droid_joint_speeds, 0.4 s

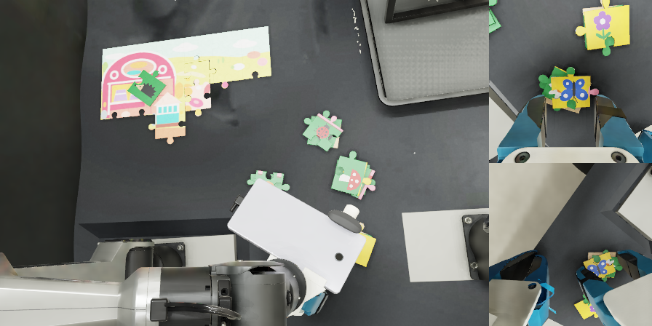R joints 131 85 -52 -11 53 148, -140 -16 34, 4 22 -97, 83 54 15, 0. L joints -93 77 -51 -2 66 78, -37 35 29, 1 -9 -100, -58 -81 7, 60. Camera 1 0 703, 23 14 -96, -9 -98 -16

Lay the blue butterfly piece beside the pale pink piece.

[0.00, 0.00, 0.00, 0.00, 0.00, 0.00, 1.00, -0.05, 0.13, -0.05, 0.00, 0.04, -0.05, 0.54]
